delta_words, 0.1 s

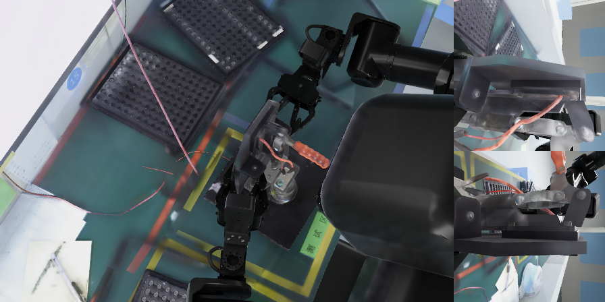R 95 1006 446, -53 26 -81, -83 1 55, 38. L 38 1005 360, 14 26 96, 99 0 -15, 43. Camera 1207, 0 93 37, 100 0 0

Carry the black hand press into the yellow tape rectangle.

R left 19 near 23 ccw 4 close 38 L left 12 up 1 near 26 ccw 4 close 43
